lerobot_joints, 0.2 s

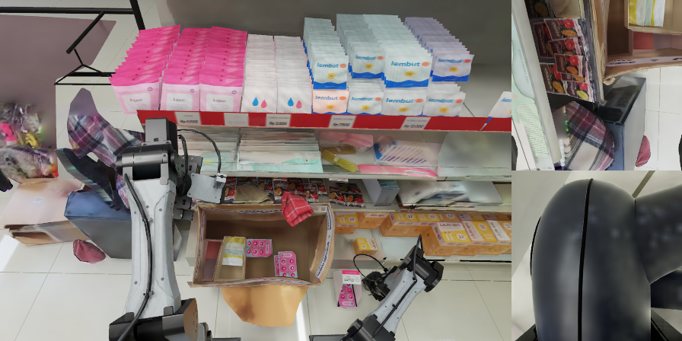R joints -51 186 90 25 -14 9, 278 -481 35, 38 -10 -92, -79 -55 -27, 48. L joints 7 89 113 -90 8 104, 312 213 735, 41 -9 -91, -90 13 -42, 98. Camera -59 73 1268, 63 -3 -77, -3 -100 2
{"right_j1.pos": -50.8, "right_j2.pos": 185.8, "right_j3.pos": 89.6, "right_j4.pos": 25.5, "right_j5.pos": -13.8, "right_j6.pos": 9.0, "right_grip.pos": 49, "left_j1.pos": 7.0, "left_j2.pos": 88.8, "left_j3.pos": 112.9, "left_j4.pos": -90.3, "left_j5.pos": 8.2, "left_j6.pos": 103.7, "left_grip.pos": 100}

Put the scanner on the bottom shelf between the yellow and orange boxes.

{"right_j1.pos": -52.8, "right_j2.pos": 177.3, "right_j3.pos": 79.7, "right_j4.pos": 27.3, "right_j5.pos": -14.8, "right_j6.pos": 6.3, "right_grip.pos": 4, "left_j1.pos": 7.0, "left_j2.pos": 88.8, "left_j3.pos": 112.9, "left_j4.pos": -90.3, "left_j5.pos": 8.2, "left_j6.pos": 103.7, "left_grip.pos": 100}
